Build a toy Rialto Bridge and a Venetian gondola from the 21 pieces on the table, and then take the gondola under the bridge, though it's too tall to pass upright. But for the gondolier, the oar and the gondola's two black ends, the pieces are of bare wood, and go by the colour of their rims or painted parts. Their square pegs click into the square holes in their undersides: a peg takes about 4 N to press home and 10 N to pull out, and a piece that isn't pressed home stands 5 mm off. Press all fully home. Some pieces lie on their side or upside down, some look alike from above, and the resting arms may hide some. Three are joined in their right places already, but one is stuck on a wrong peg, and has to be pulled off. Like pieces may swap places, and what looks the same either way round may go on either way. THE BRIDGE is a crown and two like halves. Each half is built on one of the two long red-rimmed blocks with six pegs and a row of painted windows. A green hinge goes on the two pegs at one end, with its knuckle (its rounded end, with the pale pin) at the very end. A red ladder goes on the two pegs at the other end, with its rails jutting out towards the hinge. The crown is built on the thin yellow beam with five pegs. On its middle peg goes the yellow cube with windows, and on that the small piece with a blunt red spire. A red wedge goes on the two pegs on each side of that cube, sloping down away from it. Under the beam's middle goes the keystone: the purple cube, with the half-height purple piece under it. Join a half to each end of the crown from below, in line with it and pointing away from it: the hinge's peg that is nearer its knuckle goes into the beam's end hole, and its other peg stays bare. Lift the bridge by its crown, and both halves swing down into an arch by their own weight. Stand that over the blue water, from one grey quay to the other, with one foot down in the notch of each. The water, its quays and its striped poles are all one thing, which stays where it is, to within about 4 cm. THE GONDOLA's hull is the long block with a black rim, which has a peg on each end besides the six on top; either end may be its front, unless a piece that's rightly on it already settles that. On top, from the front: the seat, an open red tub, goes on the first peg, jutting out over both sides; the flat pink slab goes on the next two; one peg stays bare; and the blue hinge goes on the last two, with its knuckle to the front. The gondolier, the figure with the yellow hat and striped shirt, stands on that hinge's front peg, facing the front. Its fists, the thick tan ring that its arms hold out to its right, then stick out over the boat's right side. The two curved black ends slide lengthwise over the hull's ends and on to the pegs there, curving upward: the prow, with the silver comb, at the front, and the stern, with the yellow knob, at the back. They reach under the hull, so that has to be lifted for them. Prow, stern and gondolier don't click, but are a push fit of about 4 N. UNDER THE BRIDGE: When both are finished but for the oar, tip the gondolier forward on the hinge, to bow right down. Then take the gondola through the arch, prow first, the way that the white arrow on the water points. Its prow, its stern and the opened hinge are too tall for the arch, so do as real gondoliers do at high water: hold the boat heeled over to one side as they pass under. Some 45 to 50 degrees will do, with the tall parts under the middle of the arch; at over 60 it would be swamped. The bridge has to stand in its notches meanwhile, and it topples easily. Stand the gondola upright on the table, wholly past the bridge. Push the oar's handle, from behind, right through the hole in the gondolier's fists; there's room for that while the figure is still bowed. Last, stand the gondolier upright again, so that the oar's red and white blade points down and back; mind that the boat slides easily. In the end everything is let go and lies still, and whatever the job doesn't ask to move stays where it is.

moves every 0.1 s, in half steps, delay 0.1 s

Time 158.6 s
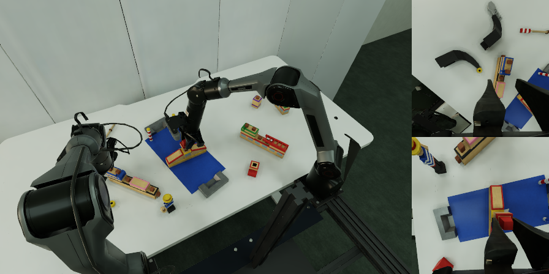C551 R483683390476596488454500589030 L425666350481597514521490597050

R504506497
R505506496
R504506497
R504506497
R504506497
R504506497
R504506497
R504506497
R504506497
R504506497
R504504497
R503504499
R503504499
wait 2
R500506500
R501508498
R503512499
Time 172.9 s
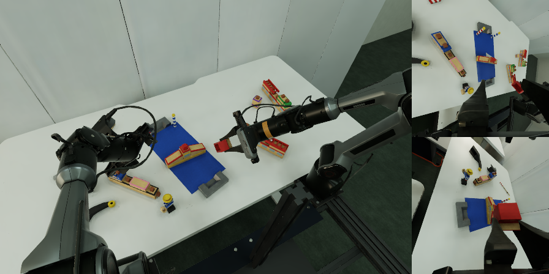C551 R513655369417556504466444575031 L462639354532577555567441544074

R406364467447462564490 L640410510549574477500
R433394477458470548490 L611430513539556483500
R452418483469476536490 L590450515530542487500
R473448492483486523490 L557474513516524491500
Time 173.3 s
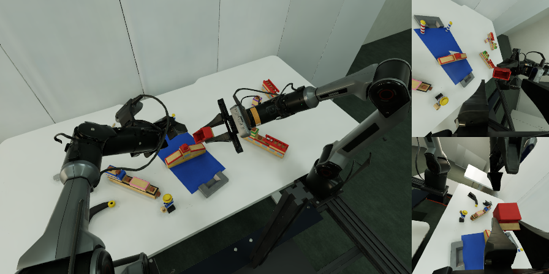C551 R499638364406526476467457584031 L483626355561558554568427502074

R486466497492492514490 L535490510510514494500
R493476501497496510490 L517496507505506498500
R495478502498498508490 L509496505
R495478502498498508490 L504496505
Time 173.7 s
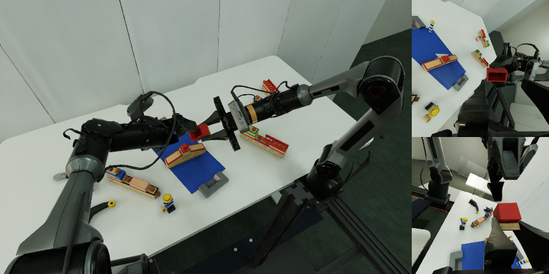C551 R497635363406520471465460585031 L489625356567553551566425492074

R496480503498498508490 L504498505
R496480503498498508490 L503498504
R496480500499500506490 L503498504
R496480500499500506490 L503496504
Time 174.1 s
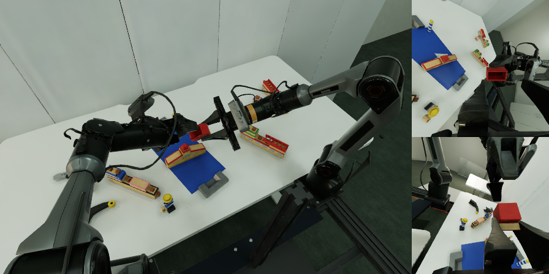C551 R497635363406520471465460585031 L489625356567553551566425492074

R496480500499498506490 L503496504
R496480503499500506490 L503496504
R496480500499500506490 L502498505
R496480500501498507490 L502498505
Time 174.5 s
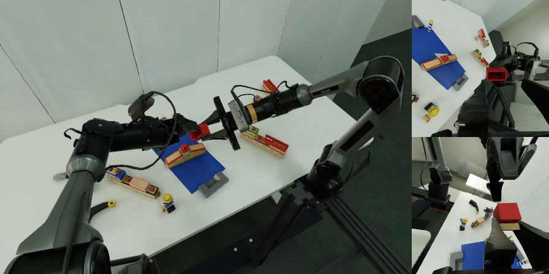C551 R497635363406520471465460585031 L489625356567553551566425492074

R496480500501500507490 L500498504
R495480502501500507490 L501496503
R496480500501500507490 L501496503
R496480503501500507490 L501496503
R496480503501500507490 L501496503
R496480503501500507490 L501496503
R496480500501500507490 L501498503
R496480500501498507490
R496482500501500507490
R496480503499500506490
R497482501499500506490
R497482501499500506490
R496482500501498507490
R496482498501498507490
R496482500499498506490 L504504502
R496482500 L504506505499500497500
R497484501 L510514508500500496500
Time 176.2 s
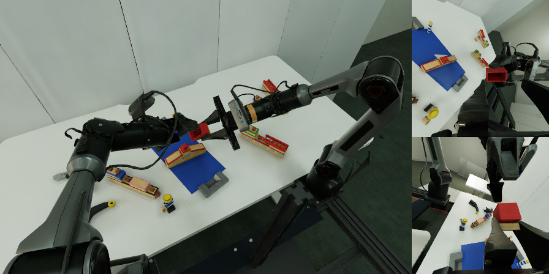C551 R496635363406519471465460585031 L489624357567553552566425491074

R498484499 L513520509
R498486499 L521530512500500496500
R497486501 L524534515
R498486499 L525532516
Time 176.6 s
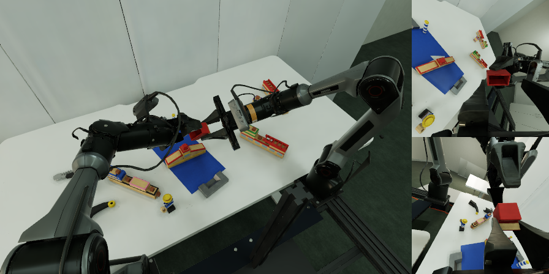C551 R496635363406519471465460585031 L492627359569551552564424490074

R498486499 L525528516
R498486499 L522524514
R498486499 L519520511
R498486499 L513516505
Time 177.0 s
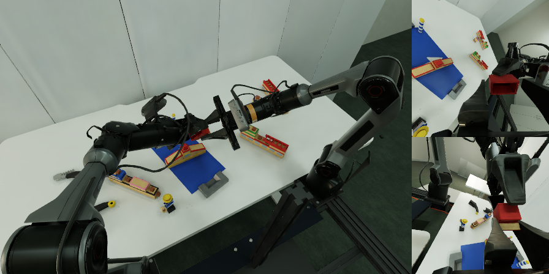C551 R496634363406519471465460585031 L496630363568550553564424490074

R497488501 L508512502
R497490501 L503510499498502499460
R499494502 L502508496498502499460
R499496502 L500506496498502499460
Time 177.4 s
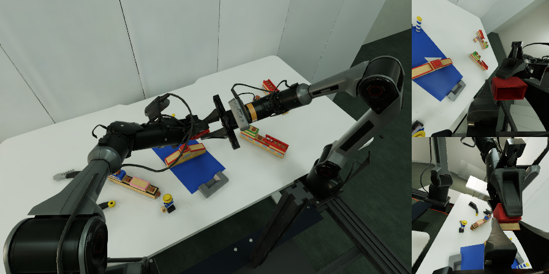C551 R496633363406518470465460585031 L497631364569550553564423490056

R499494502 L498508495497500501460
R499494502 L498510495497500501460
R499494502 L498508495497500501460
R499494502 L498510495
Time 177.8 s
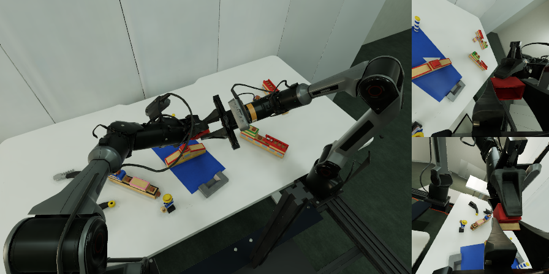C551 R496634363406518470465460585031 L498631364569550553563423490051

R499494502 L497508496
R499494502 L496510495
R499494502 L497510496
R499496502 L497510496
R499496502 L496510495
R499494502 L498508495
R499496502 L497510496
R499496502 L496510495
R499496502 L496510495
R499496502 L497510496
R499496502 L498510495
R499494502 L497510494
R499496502 L496510495
R500496500 L497510496
R500496500 L498510495
R500496500 L497510494
R500496500 L497510494
R499496502 L498510495
R500496500 L496510495
L496510495
L497510494
L498510495
L498510495
L497510494
R500496500500500500515 L497510494
R500496500500500500515 L497510494
R500498500500500500513 L497510494
R500504500 L498508495
R502510501 L497506496
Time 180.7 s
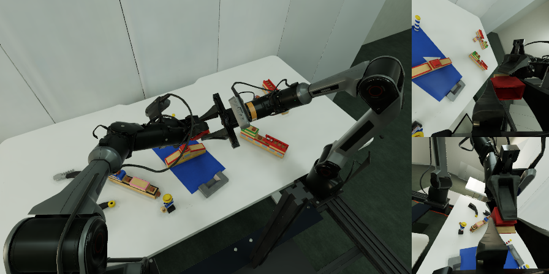C551 R496632363406516470466460585044 L497632364569550553563423490051

R502510501 L496504498
R502512501 L496504498
R508510502 L499502497
R513510505
R531508510 L499502497
R545506513 L500504496
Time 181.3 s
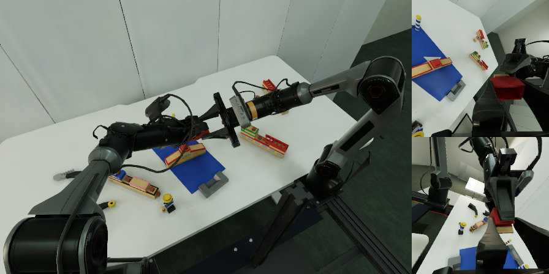C551 R497631363406515469466460585045 L497632364569550553563423490051

R553508515503502495500 L500504496
R554510514503502495500 L501504494
R544512511503502495500 L493514492494498503490
R535516503504498493500 L487522491488492505490
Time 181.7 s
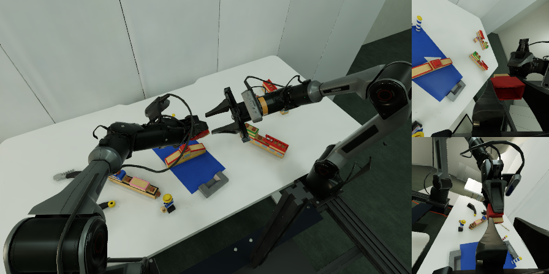C551 R504629367405514471468459586045 L497632364568550553564423491051

R520520497502498492500 L471540486476480510490
R512522495502498492500 L457554483467470514490
R507522495502498492500 L444568478457460520490
R506522494502498492500 L436576476452454522490
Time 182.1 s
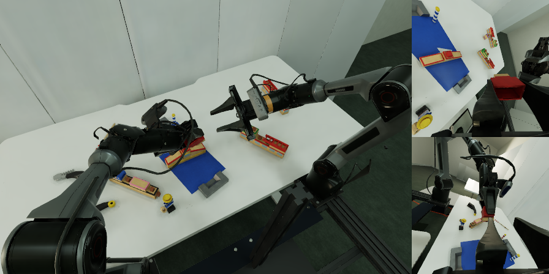C551 R507628368405514471468459586045 L493639362560561552568427508051

R506522494504498493500 L431582476449450522490
R505522496504500493500 L429582475449450522490
R505522496504500493500 L428586474445448525490
R505522496504500493500 L424592472443446526490
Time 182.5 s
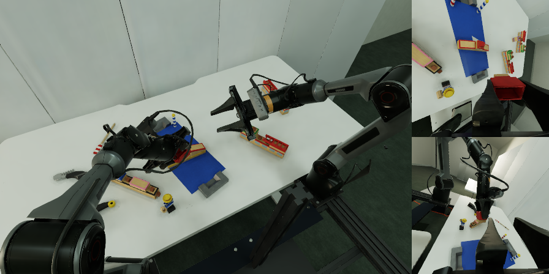C551 R507628367405514471468460586045 L482652358538582544569444545051

R505522496504500493500 L419596474439442528490
R505522496504500493500 L418596471438440530490
R502520496504500493500 L420592472442444527490
R502518496503500495500 L423586474447450526490
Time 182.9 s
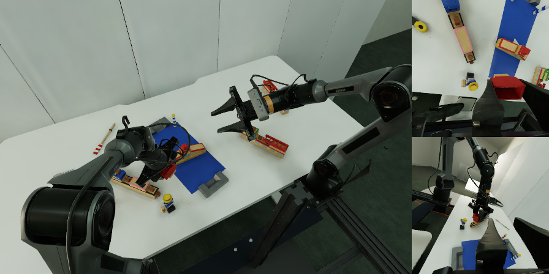C551 R507628367406514470467460586045 L470669353514597520555476580051

R501518498503500495500 L436568479462462520490
R503518499503500495500 L447552485472472514490
R501516498503500495500 L463530493485484510490
R501516498503500495500 L474516497493490505490
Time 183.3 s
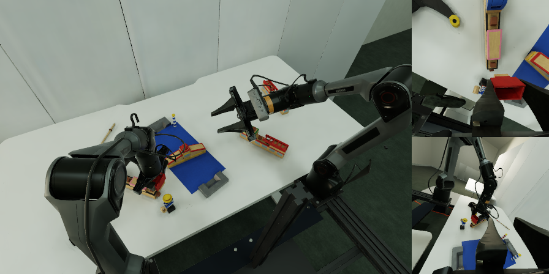C551 R507628367406514470467460586045 L461681350502600500539500592051

R501518498503500495500 L484506500498496504490
R501518498503500495500 L490502501
R501516498503500495500 L492500502
R501516498503500495500 L493500501
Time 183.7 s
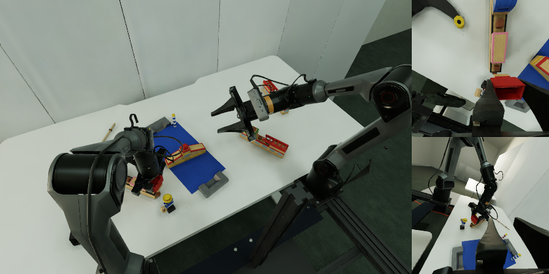C551 R507628367406514470467460586045 L460682350501600499538501593051

R501518498503500495500 L493500501
R501518498503500495500 L493500501
R501516498503500495500 L493500501
R501518498503500495500 L493500501
R501518498503500495500 L493500501
R501516498503500495500 L493500501
R501518498503500495500 L495500502
R501518498503500495500
R501518498503500495500
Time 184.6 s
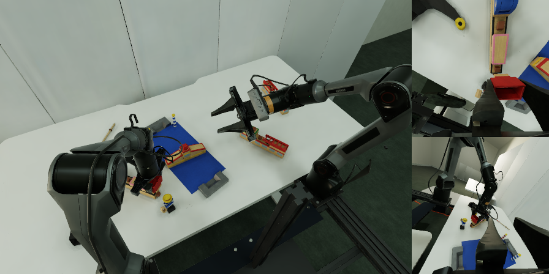C551 R507628367406514470467460585045 L459682350500600498538501593051

R501518498503500495500
R501516498503500495500
R501516498503500495500
R501514498503500495500
R501514498
R501514498
R500514500
R500514500
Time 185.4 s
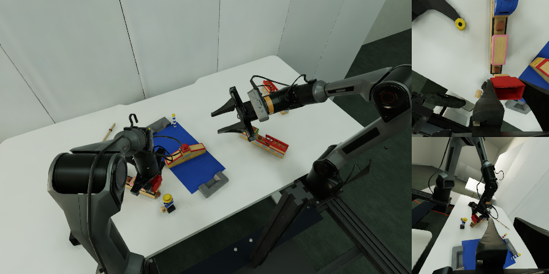C551 R508629367406515471467459585045 L459682350500600499537501593051

R502512501
R501510498
R501510498
R501508498
R500508500
R500508500 L497506501
R500508500 L493510501501500503490
R500508500 L490516501
R501508498 L488518500503500504490
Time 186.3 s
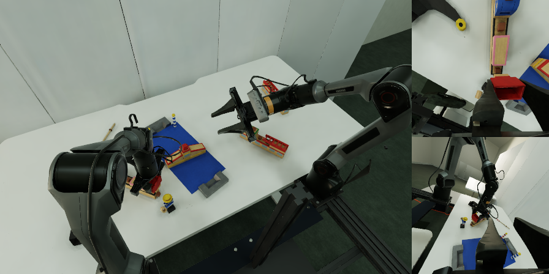C551 R508630367406516471467459585045 L458683350499600498537502593051

R500508500 L488516498
R500506500 L489512494
R500504500 L489510494
R500504500 L490510492
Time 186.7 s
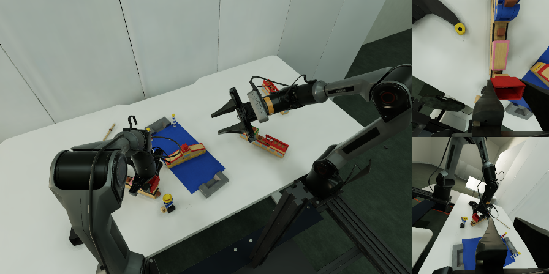C551 R508630367406516471467459585045 L456684351498600500536501593051

R500504500 L493508492
R500504500 L498508492
R500504500 L499506493
L500506491
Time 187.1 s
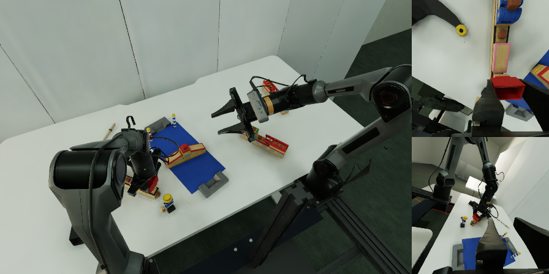C551 R508630367406517471467459585045 L455685351498600500535501593051

L500504491
L500504491
L500504491
L500506491
L500506491
L500504496
L500502496
L500502496
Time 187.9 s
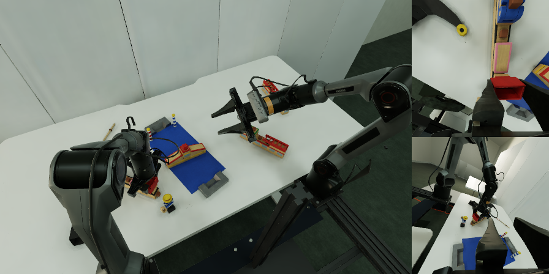C551 R508630367406517471467459585045 L455685351498600500536501593051

L500502496
L500502496
L500502496
hold
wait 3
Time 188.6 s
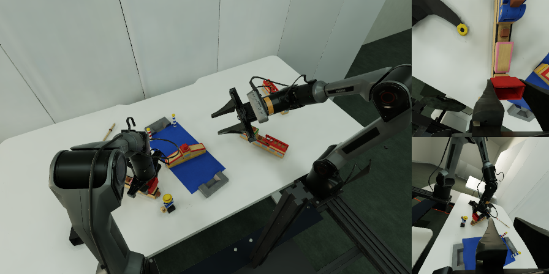C551 R508630367406517471466459585045 L455686350498600499537501593051

hold
L501502503
L501504503
L500510500497500501490
L498516495
L497516494
L496512495497500501490
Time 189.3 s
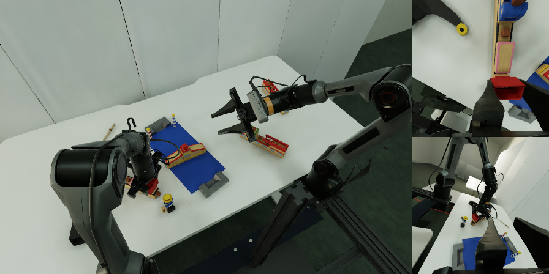C551 R508630367406517471466459585045 L455687350498600499537502593051

L495510497
L491508500
L493508501
L494508503
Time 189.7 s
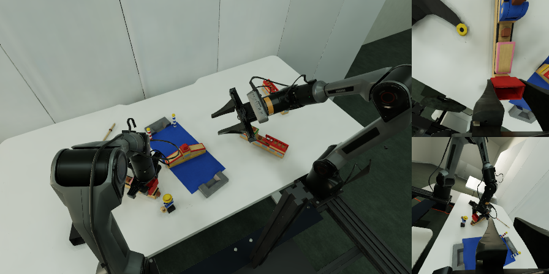C551 R508630367406517471466459585045 L455687350498600499538502593051

L494508506500500500490
L496506507
L497506510
L498506512
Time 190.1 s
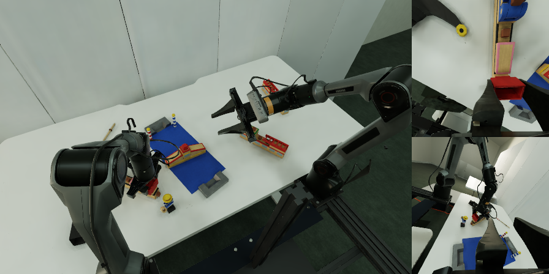C551 R508630367406517471466459585045 L455687350498600499538502592051

L500506513503498499490
L501506514
L502506517
L502506517
L502508513
L501512510501498498490
L501520503498498499490
L502526496
L501532489496498500490
L502538483493498501490
L504542477489498499490
L503546474488498500490
L503548470487498500490
L504546468487498500490
L503546470487498500490
L503546470487498500490
L502542476489498499490
L502536480491498500490
L502528492496498500490
L503520504503498499490
L502516508
L501516510503498499490
L502518508
L501518507
L502518505
L502518505
L502518505
L502518505
L502518505
L502518505
L502510505
L502502505
L504490502
L506480501
L512478500
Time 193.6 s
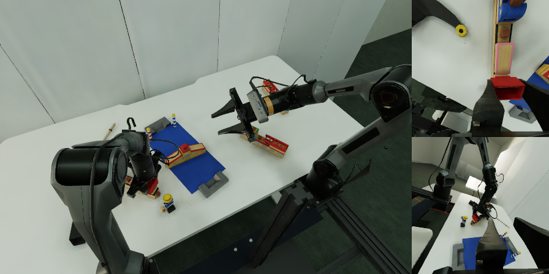C551 R508631367406517471466459585045 L455686351498600499538502592051

L515480501
L513488500
L508492502
L504494502
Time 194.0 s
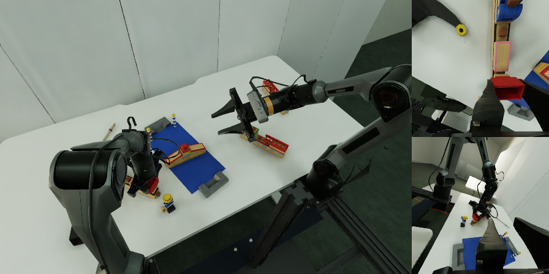C551 R508631367406517471466459585045 L455685350498600499538501592051

L501496503
L501498503
L499498502
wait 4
L501500503
L500502504
L498502504
L498504504
L499504502
hold
hold
